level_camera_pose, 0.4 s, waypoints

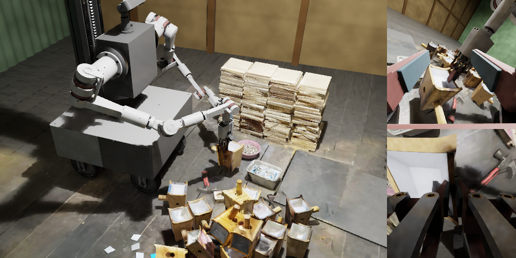R 171 1226 1594, 3 100 9, -70 9 -71, 9. L 191 1107 1739, 35 3 -94, -81 -50 -32, 61. Camera 1412, 0 56 83, 100 0 0
R543807648503600509430509429009 L548777685535503406419450468061

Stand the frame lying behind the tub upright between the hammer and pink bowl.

R543813648503600509436509424000 L547776684534503406419450469062
